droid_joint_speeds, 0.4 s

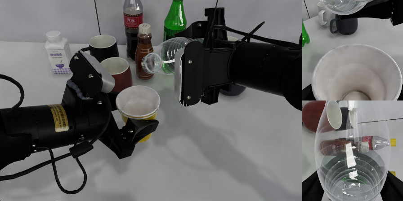R joints 34 75 -41 3 -8 -85, 329 -81 199, 76 54 -36, 39 7 92, 60. L joints -52 82 -33 0 -22 3, 244 -7 131, 55 -74 -40, -80 -60 0, 65. Camera 0 -28 398, 72 0 -70, 2 -100 2

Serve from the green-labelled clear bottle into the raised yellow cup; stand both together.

[0.02, 0.08, -0.07, -0.06, 0.00, -0.35, 0.47, 0.00, 0.00, 0.00, 0.00, 0.00, -0.01, 0.41]
